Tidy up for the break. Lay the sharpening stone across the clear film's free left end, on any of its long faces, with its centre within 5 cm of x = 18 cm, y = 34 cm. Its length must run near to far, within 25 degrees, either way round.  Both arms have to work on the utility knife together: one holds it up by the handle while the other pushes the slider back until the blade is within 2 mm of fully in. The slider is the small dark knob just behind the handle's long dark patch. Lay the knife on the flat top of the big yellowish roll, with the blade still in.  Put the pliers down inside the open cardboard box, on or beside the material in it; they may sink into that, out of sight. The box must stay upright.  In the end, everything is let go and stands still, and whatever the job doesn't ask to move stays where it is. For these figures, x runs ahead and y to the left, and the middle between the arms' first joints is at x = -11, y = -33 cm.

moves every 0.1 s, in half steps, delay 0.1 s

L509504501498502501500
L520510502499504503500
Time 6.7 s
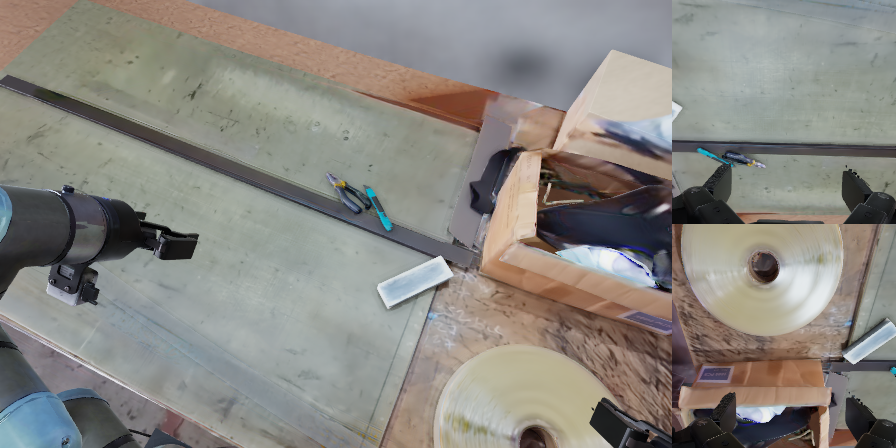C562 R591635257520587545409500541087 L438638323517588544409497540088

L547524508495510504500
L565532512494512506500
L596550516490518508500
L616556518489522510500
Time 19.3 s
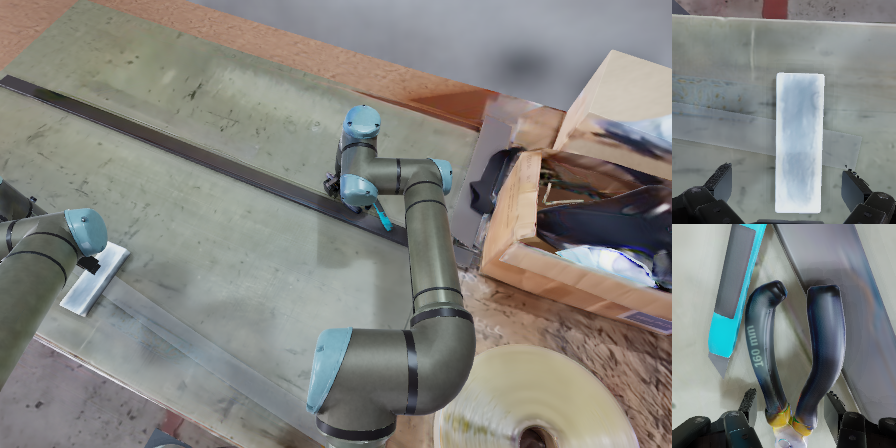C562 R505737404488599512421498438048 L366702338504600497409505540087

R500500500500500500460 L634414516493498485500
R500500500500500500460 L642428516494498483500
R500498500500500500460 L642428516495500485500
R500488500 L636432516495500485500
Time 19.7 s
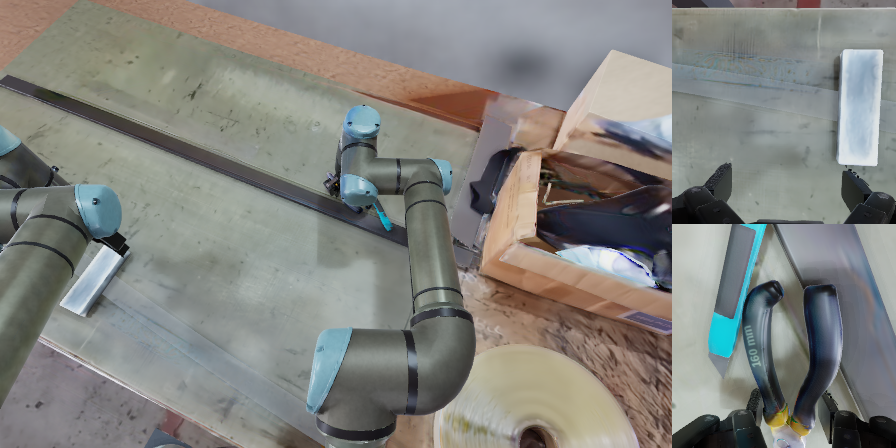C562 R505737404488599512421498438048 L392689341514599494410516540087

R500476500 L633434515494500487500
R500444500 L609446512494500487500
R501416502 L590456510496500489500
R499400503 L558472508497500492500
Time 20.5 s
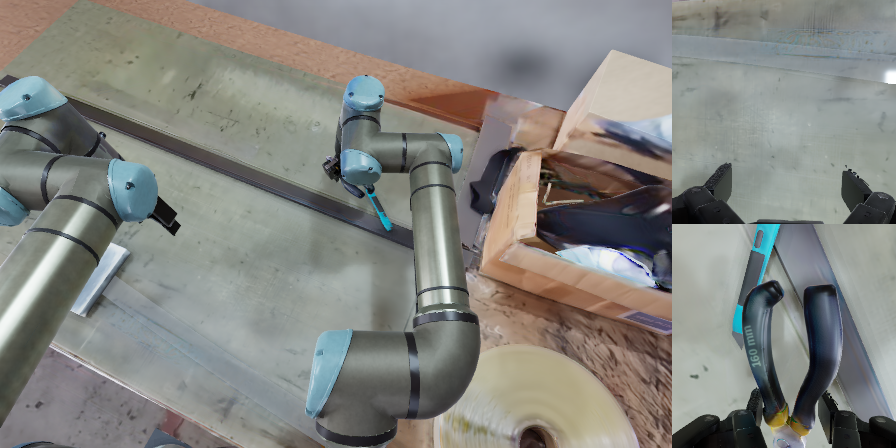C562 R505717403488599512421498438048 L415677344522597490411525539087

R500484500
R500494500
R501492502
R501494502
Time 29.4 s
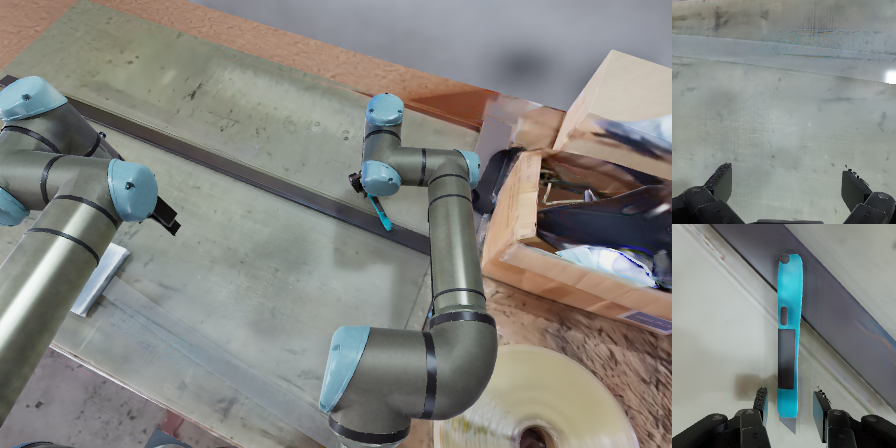C562 R525733397500600503406501466040 L414677344522597490411525539087

R502534499
R500518500
R500510500
R500500500
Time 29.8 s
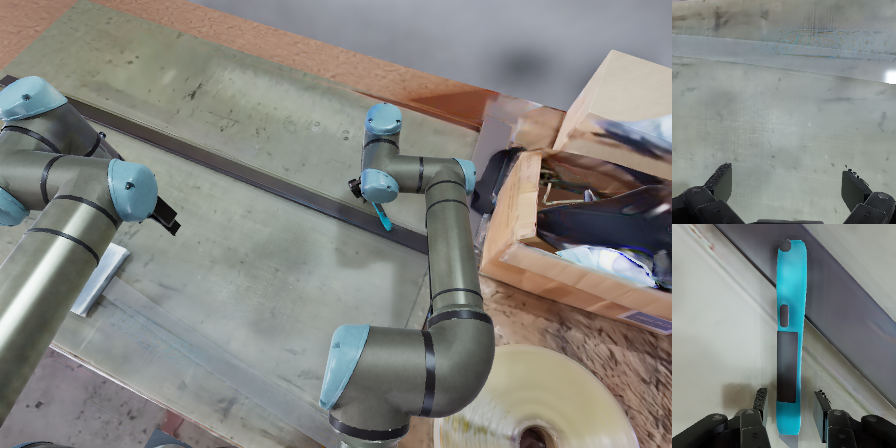C562 R525737397500600503406501466040 L414677344522597490411525539087

hold
R500498500500500500460
R500498500500500500460
R500498500500500500461
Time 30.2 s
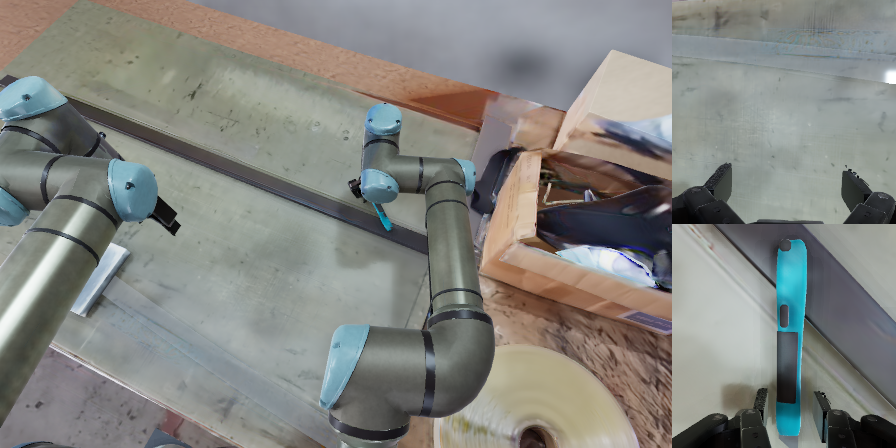C562 R525737397500600503406501466025 L414677344522597490411525539087

R500498500500500500475
R500496500500500500480
R500496500500500500480
R501486502500500500480
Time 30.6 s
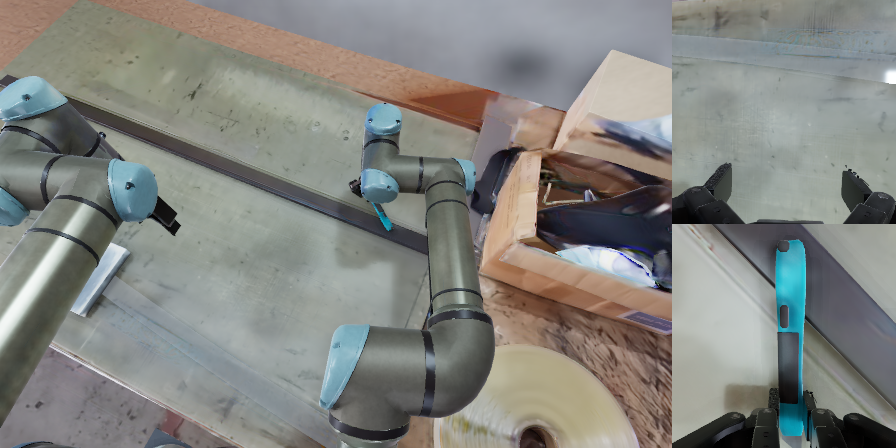C562 R525737397499600503406501466020 L414677344522597490411525539087

R501476502
R501444502
R500422500
R500402500
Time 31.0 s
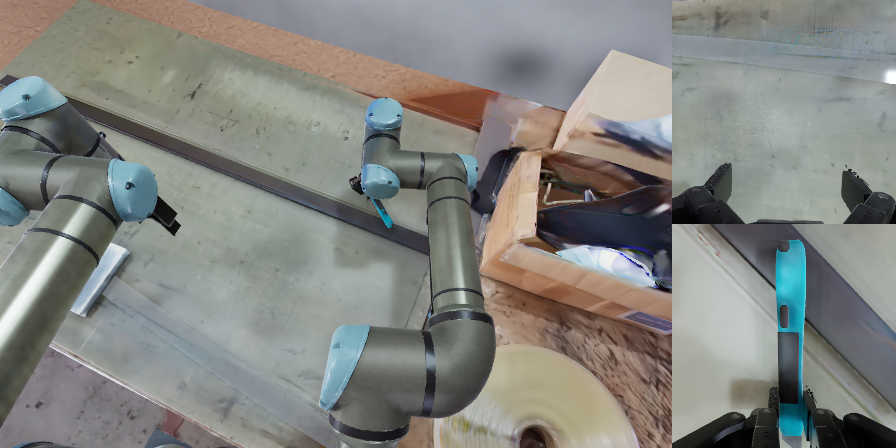C562 R525729397499600503406500466020 L414677344522597490411525539087

R500406500
R500428500
R501450502
R500478500
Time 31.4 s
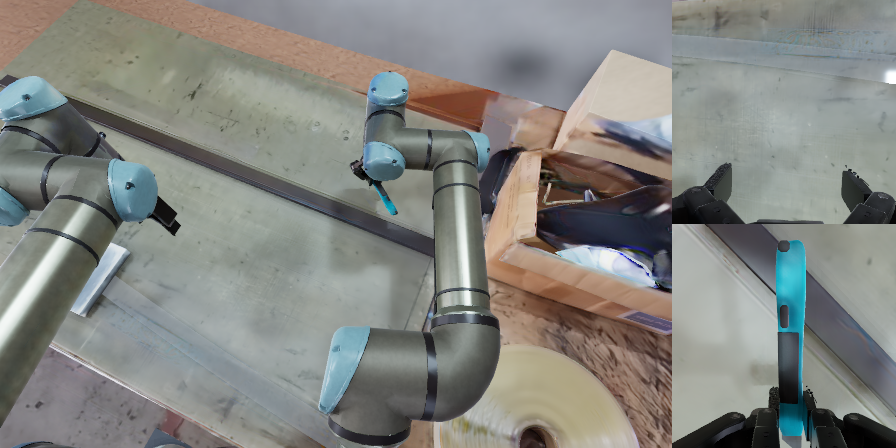C562 R525716397499600503406500466020 L414677344522597490411525539087

R500488500
hold
hold
hold
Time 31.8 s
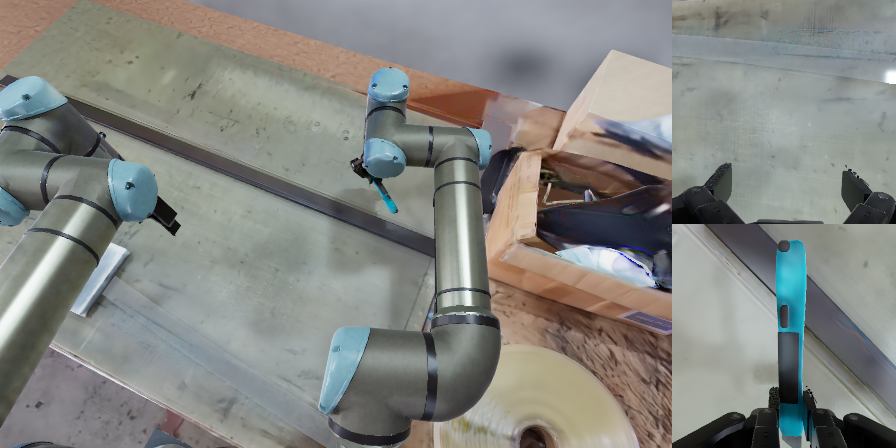C562 R525715397499600503406500466020 L414677344522597490411525539087

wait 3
R500498494501504502490 L512498498
R499496485502506506490 L523498499499500496500
R496488463503514516490 L553496495497500492500
R494484449503520522490 L574494494497500491500
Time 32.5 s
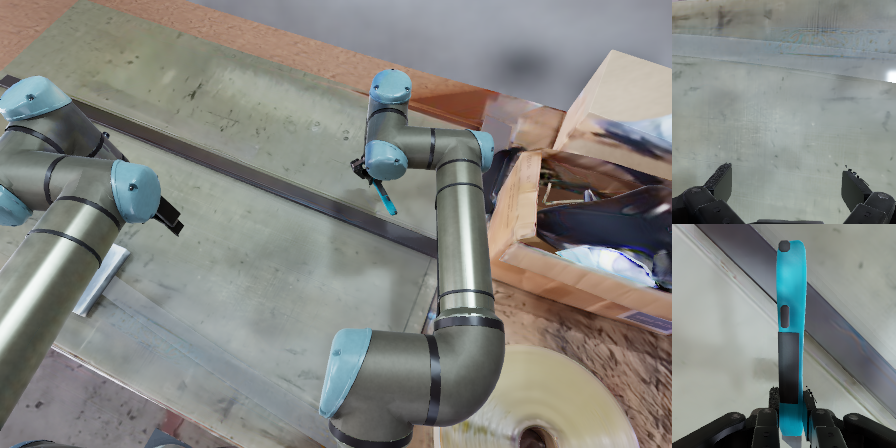C562 R525714395496600504405497469020 L418677343524596489412527539087

R491476423505532534490 L613494490494500487500
R489472411509538539490 L633492487493500485500
R487466391509546547490 L653490485492500482460
R485464385511548551490 L659490485492500482460
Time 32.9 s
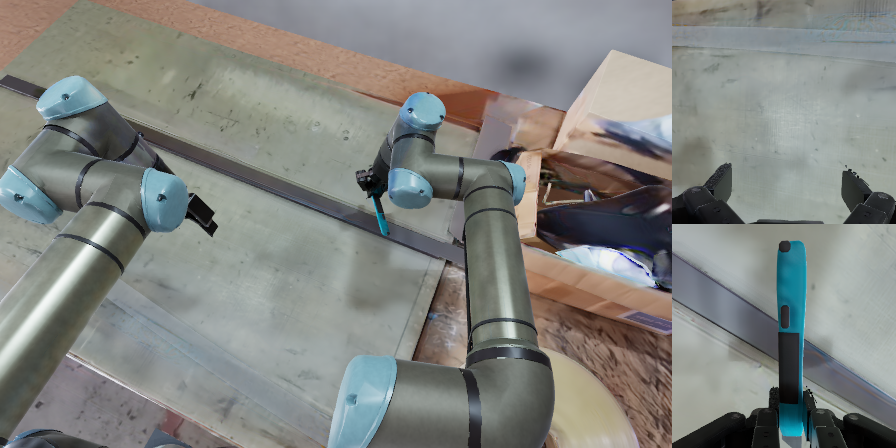C562 R522709379474596512404475491020 L441676341533593485414536537087

R485460380511550553490 L664490485492500482460
R485462380511550553490 L666492485492500482460
R488464388510546549490 L664492485492500482474
R490466394509544547490 L663492484491500480485
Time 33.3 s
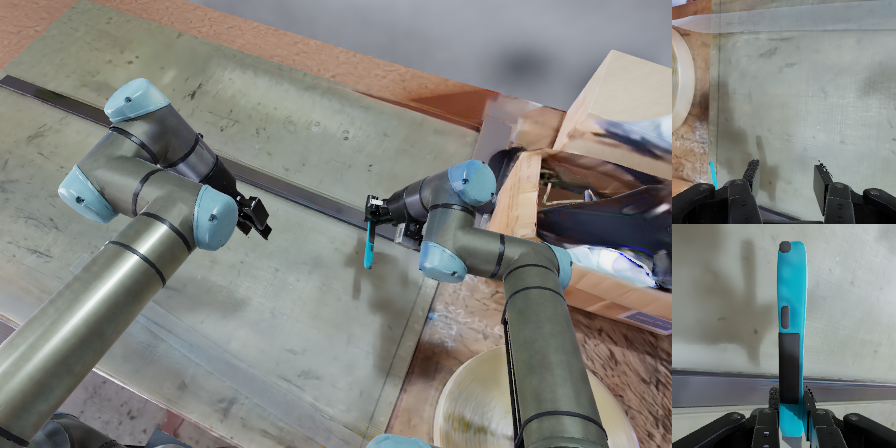C562 R520702355449579533421441519020 L474674338545587480420549535035

R491472415506536538490 L661506482491500480493
R491478429506530532490 L662518480493500479500
R496486455504518520490 L639556473494500489500
R498492469503512514490 L618580467
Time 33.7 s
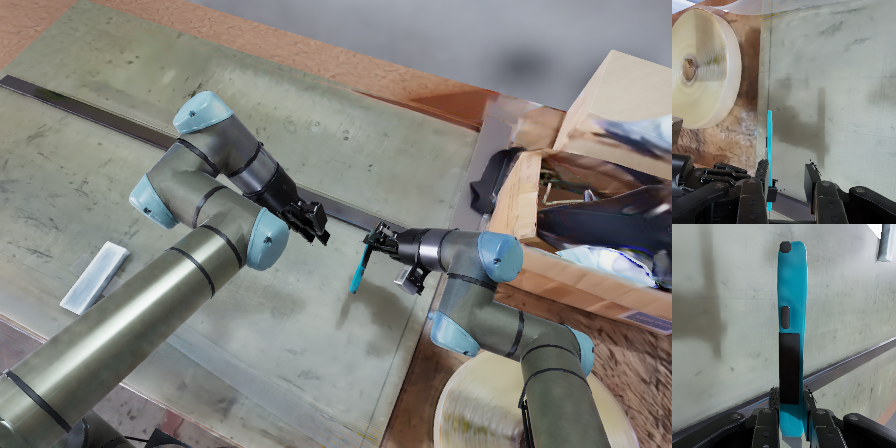C562 R518698343442568545437428528020 L499677335553581477426558533032

R501496489500504506490 L581590471
R501500496 L561580475
R500500500 L542566482
L538558481
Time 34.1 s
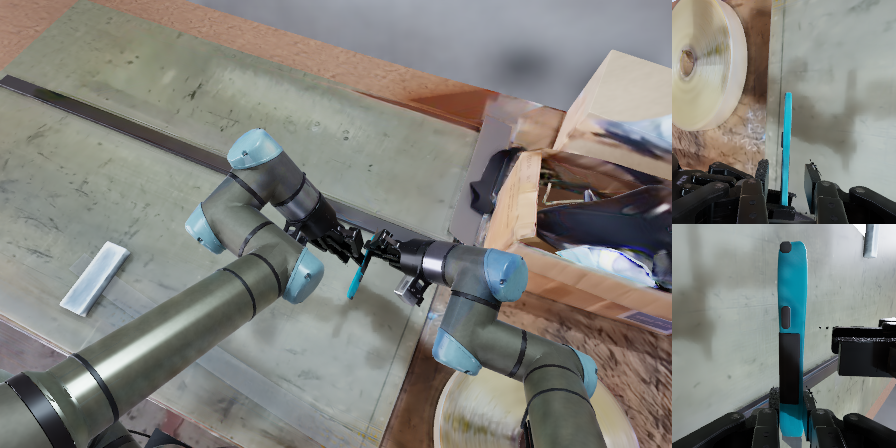C562 R518697342441566546439426529020 L512692331553581476425558532032

L529542486
L522532489
L511516496
L504508499
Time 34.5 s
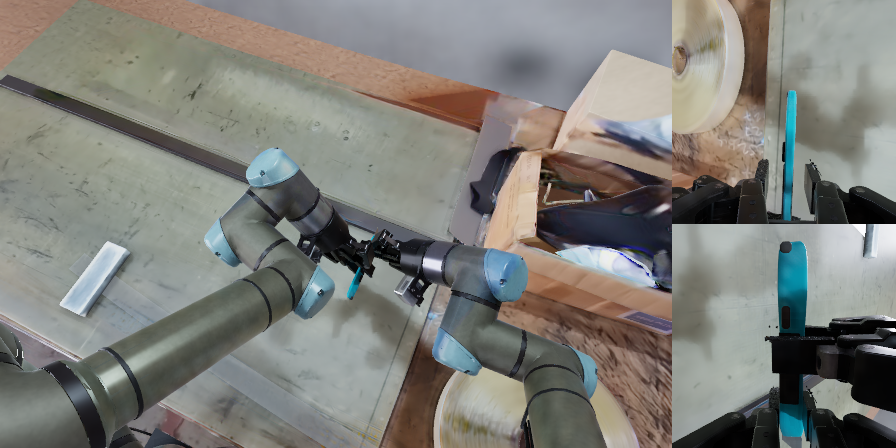C562 R518697342441566546439426529020 L516699329553581476425558532032

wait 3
L502500499501502497500
L502498499503504497500
L501500497503504497478
L499500498502502499478
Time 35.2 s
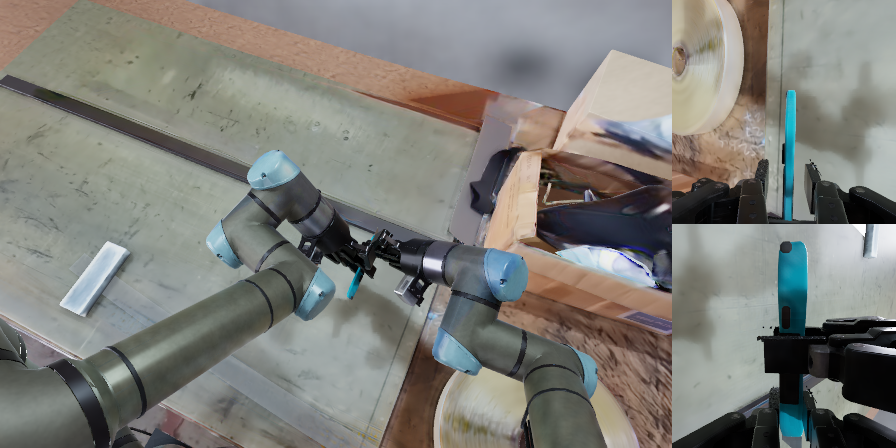C562 R518697342441566546439426529020 L516699329554581476427559534024

L499500498500500500478
L500498500500500500492
hold
hold
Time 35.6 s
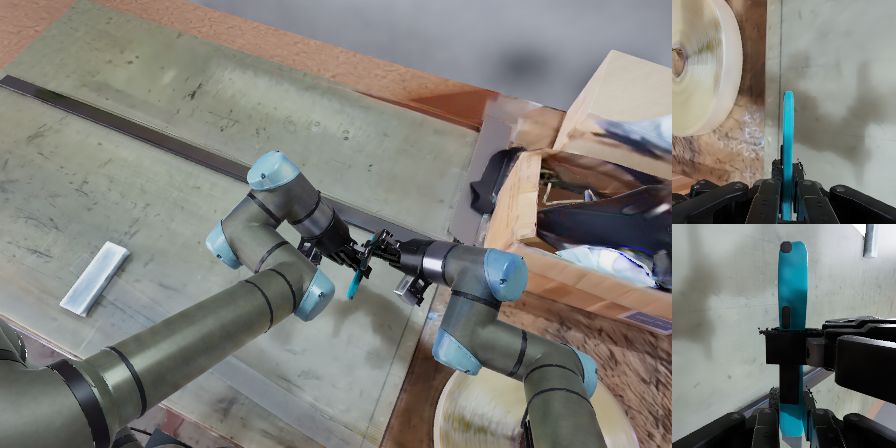C562 R518697342441566546439426529020 L516699329553581476426558534010

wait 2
L498498494
L497498491
L495500485
L494502483
L492504482
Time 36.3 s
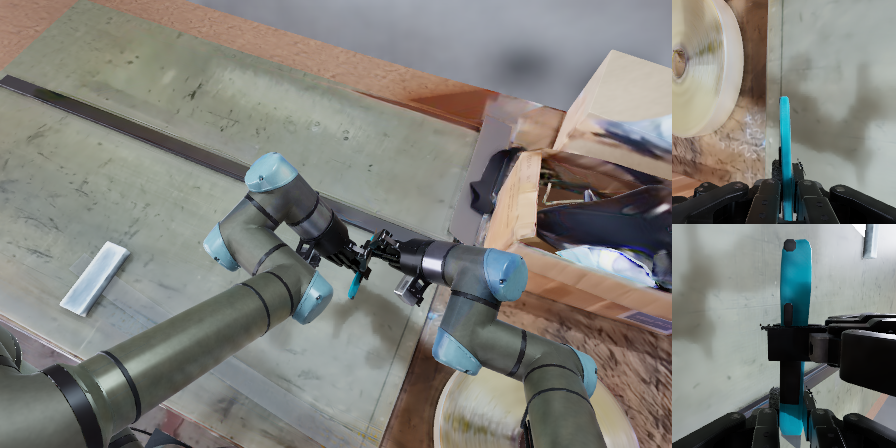C562 R518697342441566546439426529020 L515698327554581477427559535010

L492504484
L492504484
L492504484
L492504484
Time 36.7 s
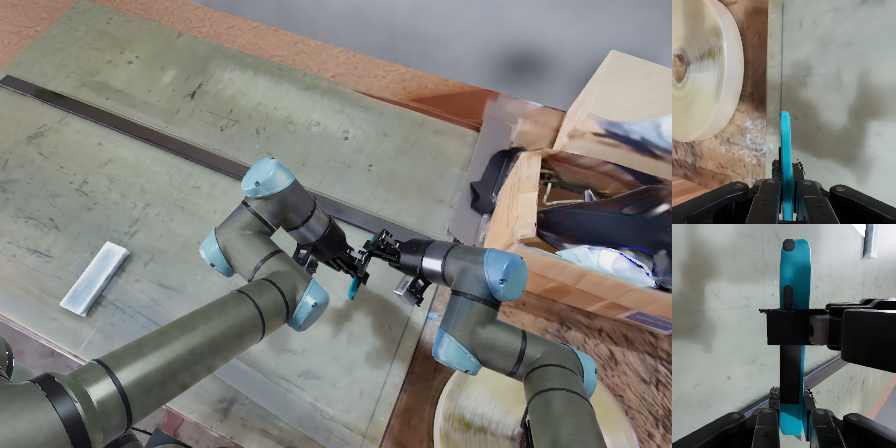C562 R518697342441566546439426529020 L514698324554581477427559535010

L492504484
L494504489
L496504495
L499504496
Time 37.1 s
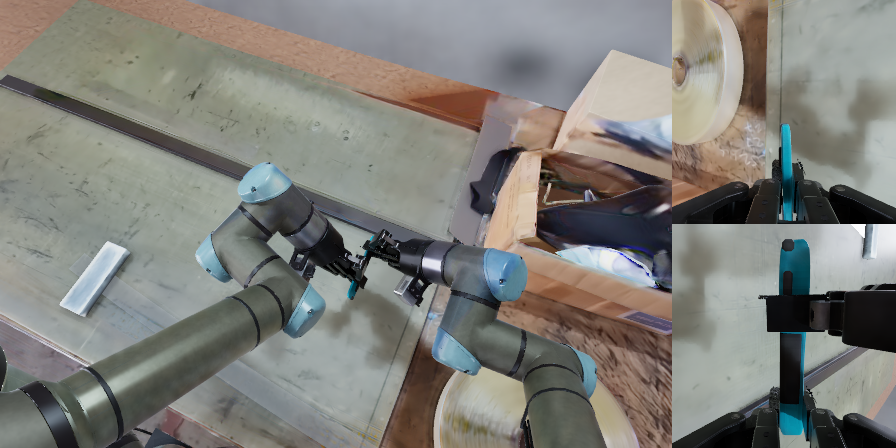C562 R518697342441566545440426529019 L514698323554581477427559535010

L499504496
L499504496
L499504496
L499504496
L499504496
L500504500
L503504503
L504504505499502503520
L501504504501500502520
L496494506500500500520
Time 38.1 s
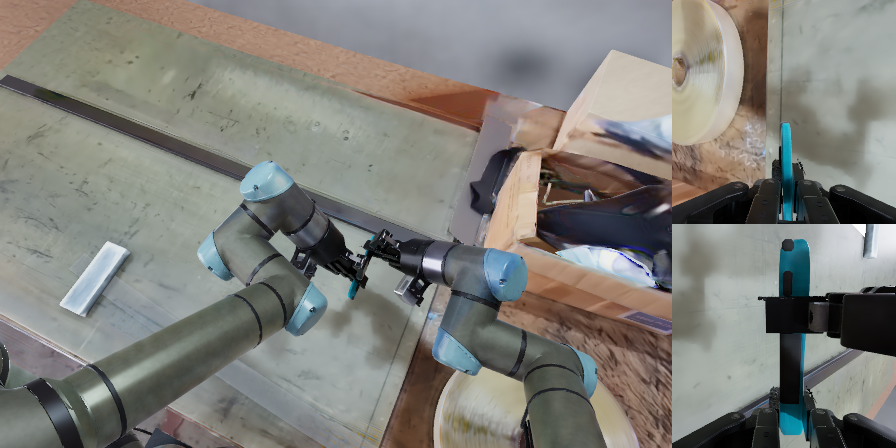C562 R518697342441566546439426529019 L514698323553581477426558535025

L489488506500500500509
L472464511
L461448517
R508502491499500496490 L437428527
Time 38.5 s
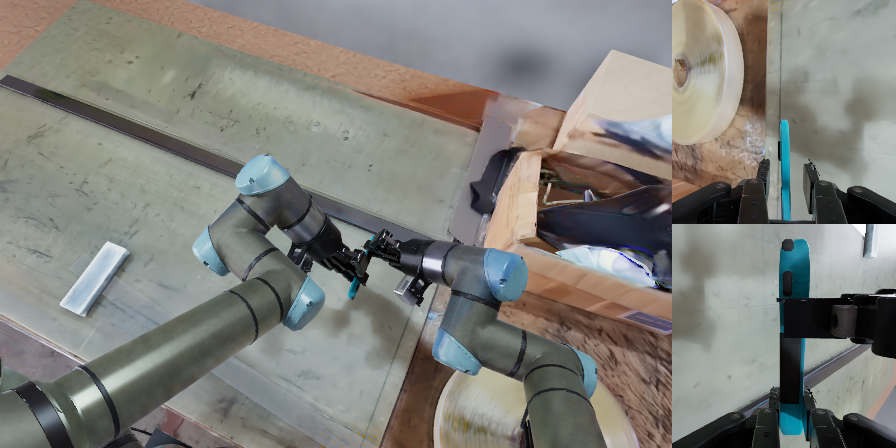C562 R518697342441566546439426529019 L510693325553581476427558535030

R516502484498500494490 L420420533
R537506458494500487490 L403416537
R552508442492500482490 L399420538
R578512413487498473490 L412436534
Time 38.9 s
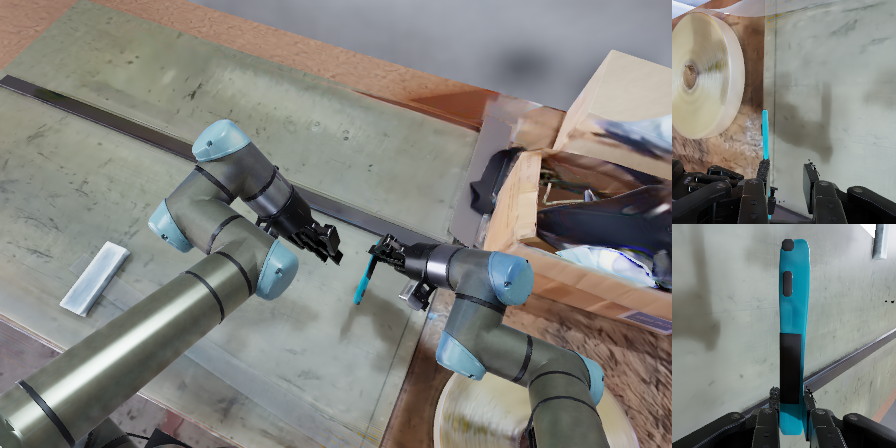C562 R524698336446572544434431531019 L494678331553581476427558535030

R595516399485498467490 L427448528
R608518382481498462490 L453466518
R611518379480498460490 L468476513
R614518375480498460490 L487490506
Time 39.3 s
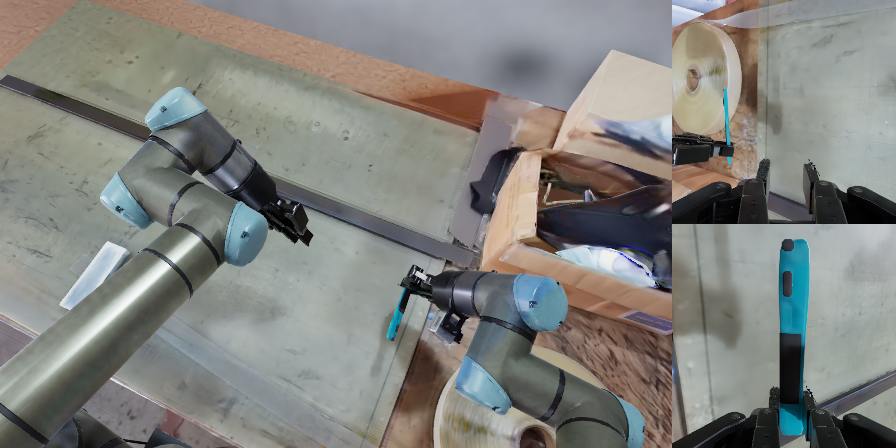C562 R543702316463586534421452537019 L484671335553581476427558535030

R614518375481498462490 L495498504
R614518375481498462490
R614516375480498460490
R610524381480498458490
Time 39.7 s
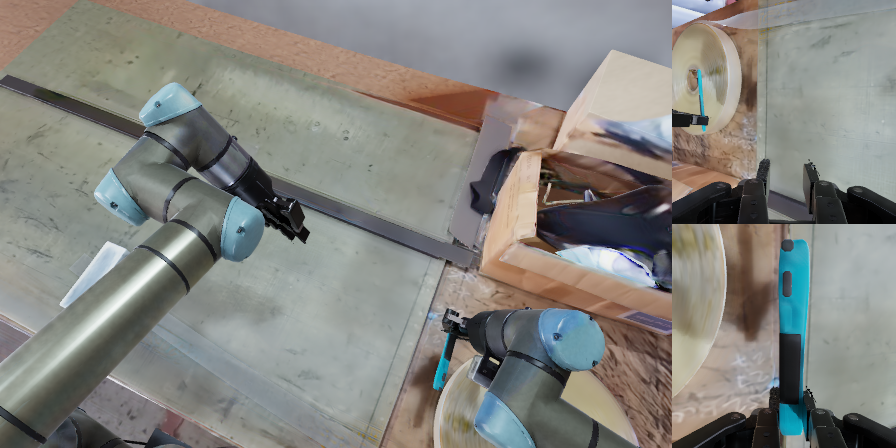C562 R564705294486596523411478540019 L483670335553581476427558535030

R604530387479498456490
R579550415486498471490
R559566436492498484490
R526576470
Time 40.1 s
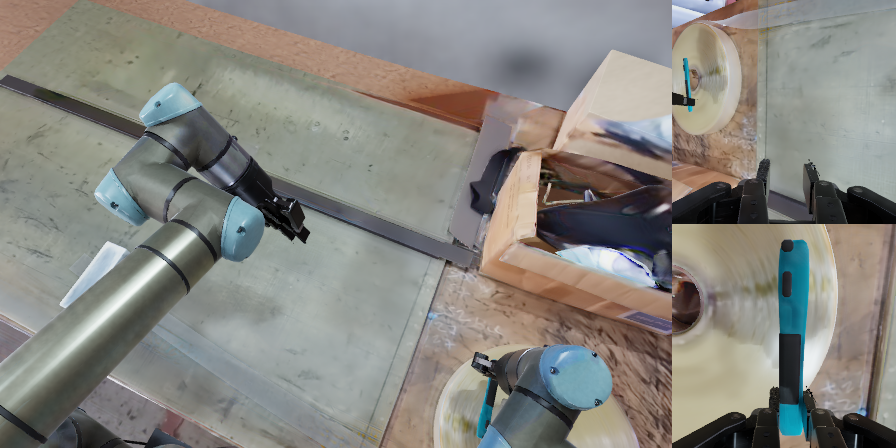C562 R580713277505599514408499540019 L483670336553581476427558535030

R510574486
R497558499
R497546499
R497532499
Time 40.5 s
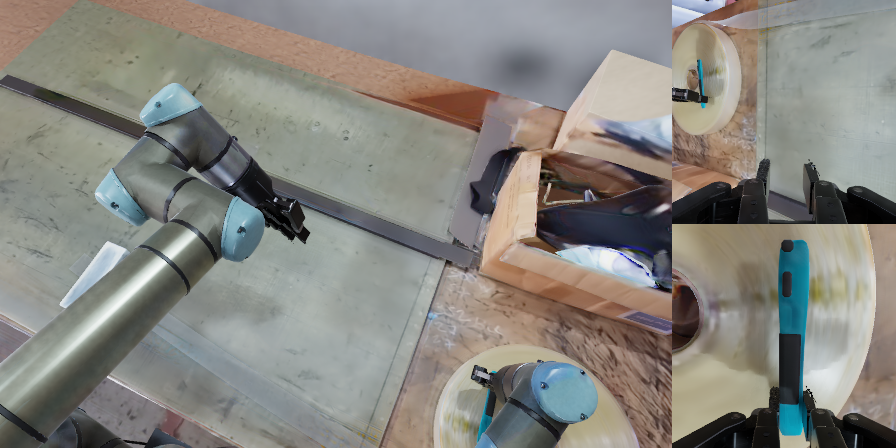C562 R581724276506599513408501540019 L483670336553581476427558535030

R497528499
R497516499
R497508499
hold
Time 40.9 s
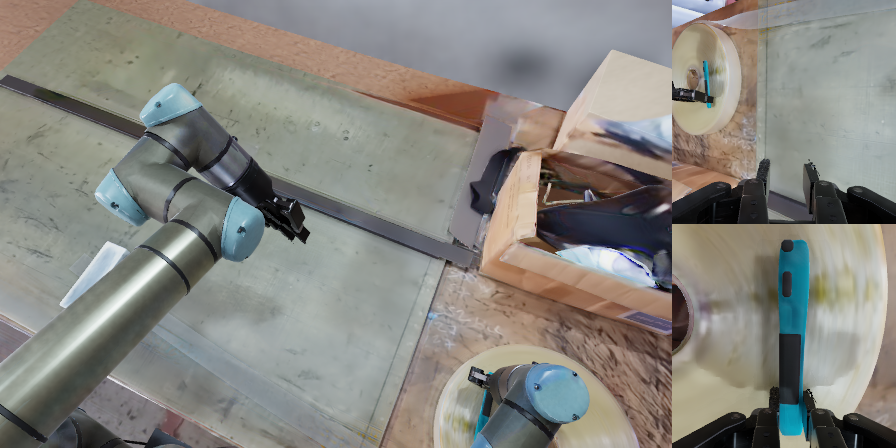C562 R581727276506599513408501540019 L483670336553581476427558535030

hold
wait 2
R500500500500500500526
R500500500500500500526
R500500500500500500526
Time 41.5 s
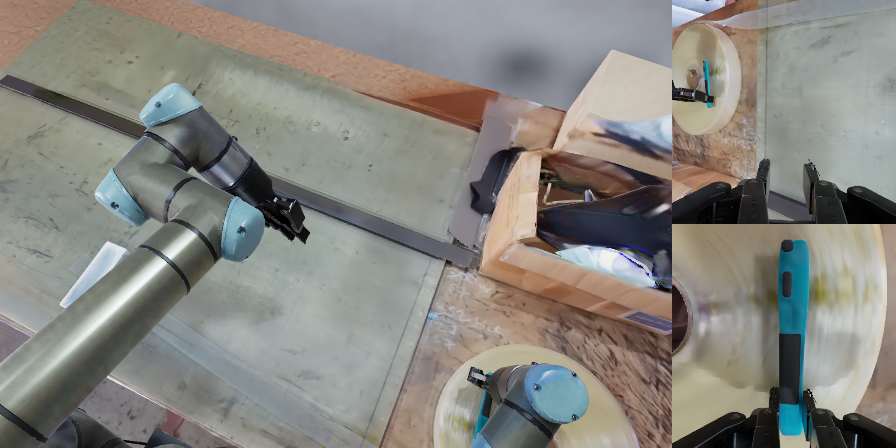C562 R581727276506599513408500540027 L483670336553581476427558535030

R500498500500500500518
R500498500500500500506
hold
R500490500
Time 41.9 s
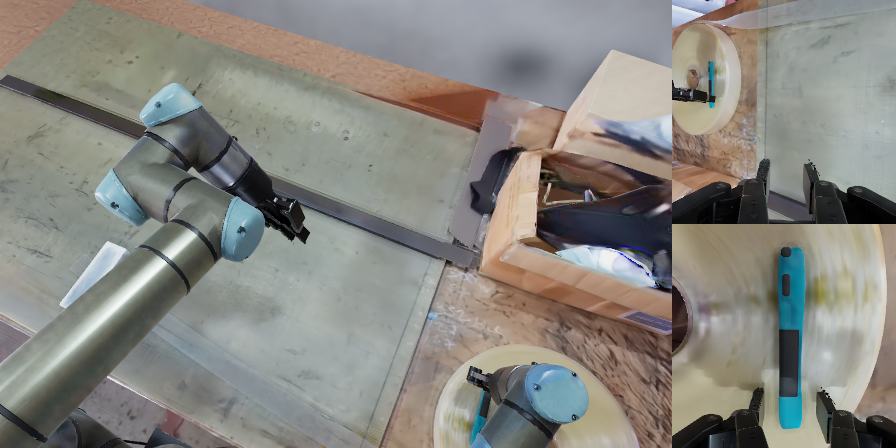C562 R581727275506599513408500540045 L483670336553581476427558535030

R500480500
R501452502
R501434502
R503404501
